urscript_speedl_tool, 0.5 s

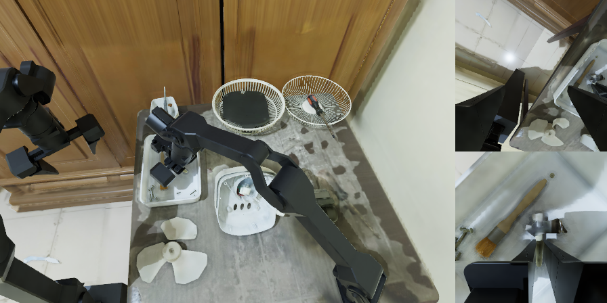R -147 688 426, -23 95 19, 61 0 79, 7. L -364 529 342, -1 100 7, 79 -4 61, 86. Camera 710, 0 82 57, 100 0 0

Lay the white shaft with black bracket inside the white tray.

speedl(in_tool([0.001, 0.000, -0.002, 0.00, 0.00, -0.01]), a=5) # right
rq_move(186) # right
speedl(in_tool([0.000, 0.000, 0.000, 0.00, 0.00, 0.00]), a=5) # left
rq_move(2) # left
